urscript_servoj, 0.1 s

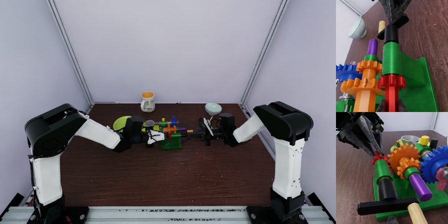R joints 20 117 46 46 -62 -22, 344 -125 87, 12 97 -20, 99 -12 -1, 0. L joints -43 111 51 35 18 53, 331 21 93, 42 -81 -41, -77 -7 -64, 13. Camera -171 6 665, 77 -1 -63, 0 -100 1
servoj([0.3466, 2.0363, 0.8012, 0.8026, -1.0820, -0.3880]) # right
rq_move(255) # right
servoj([-0.7591, 1.9386, 0.8869, 0.6116, 0.3152, 0.9203]) # left
rq_move(219) # left

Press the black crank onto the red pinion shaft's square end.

servoj([0.3697, 2.0577, 0.8181, 0.8255, -1.0602, -0.3693]) # right
servoj([-0.7651, 1.9389, 0.8866, 0.6142, 0.3137, 0.9158]) # left
rq_move(255) # left
